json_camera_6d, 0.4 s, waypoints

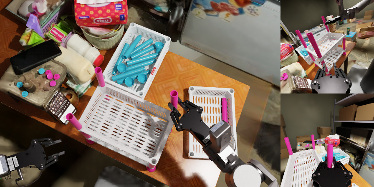R 98 29 751, -63 -72 31, 78 -59 21, 19. L -238 159 783, 90 -26 36, 33 93 -14, 28. Camera 1018, 0 -34 -94
{"right": {"position": [0.098, 0.029, 0.751], "rotation": [-0.034, -0.367, -0.929, 0.777, -0.594, 0.206], "gripper": 0.019}, "left": {"position": [-0.238, 0.159, 0.783], "rotation": [0.300, -0.243, -0.922, 0.326, 0.935, -0.140], "gripper": 0.028}}

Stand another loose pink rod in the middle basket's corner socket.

{"right": {"position": [0.098, 0.035, 0.760], "rotation": [-0.029, -0.380, -0.925, 0.779, -0.589, 0.217], "gripper": 0.000}, "left": {"position": [-0.238, 0.159, 0.783], "rotation": [0.301, -0.242, -0.922, 0.327, 0.935, -0.139], "gripper": 0.027}}
